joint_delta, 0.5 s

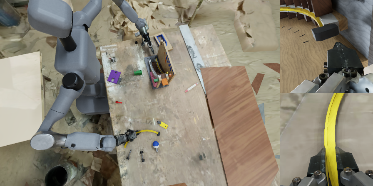R joints -148 27 94 102 65 -16 -24, 379 -550 10, 70 16 -70, 24 -97 1, 13. L joints -45 -46 127 -80 29 -20 -51, 572 155 53, 37 -87 -33, 11 39 -91, 0. Camera 379 -507 1088, 3 26 -96, 100 -8 1

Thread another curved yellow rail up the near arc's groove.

R496517542521478483464487 L395516519378380459651547
